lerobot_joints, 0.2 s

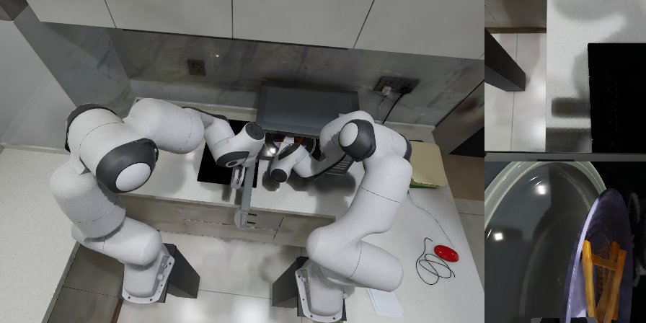R joints -18 51 32 -121 -148 124 102, 582 -203 107, 82 -19 -54, 53 -12 84, 4. L joints -14 8 -29 -139 21 136 -101, 347 29 284, 2 22 -98, 100 -5 0, 0. Camera -175 -22 1225, 52 3 -86, 9 -100 2
{"right_j1.pos": -17.8, "right_j2.pos": 51.2, "right_j3.pos": 31.8, "right_j4.pos": -121.4, "right_j5.pos": -147.8, "right_j6.pos": 123.6, "right_j7.pos": 102.5, "right_grip.pos": 5, "left_j1.pos": -13.6, "left_j2.pos": 8.4, "left_j3.pos": -29.4, "left_j4.pos": -139.2, "left_j5.pos": 20.6, "left_j6.pos": 136.3, "left_j7.pos": -101.3, "left_grip.pos": 0}

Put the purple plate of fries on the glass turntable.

{"right_j1.pos": -17.9, "right_j2.pos": 51.7, "right_j3.pos": 31.7, "right_j4.pos": -120.3, "right_j5.pos": -147.4, "right_j6.pos": 124.8, "right_j7.pos": 101.6, "right_grip.pos": 0, "left_j1.pos": -13.6, "left_j2.pos": 8.4, "left_j3.pos": -29.4, "left_j4.pos": -139.2, "left_j5.pos": 20.6, "left_j6.pos": 136.3, "left_j7.pos": -101.3, "left_grip.pos": 0}
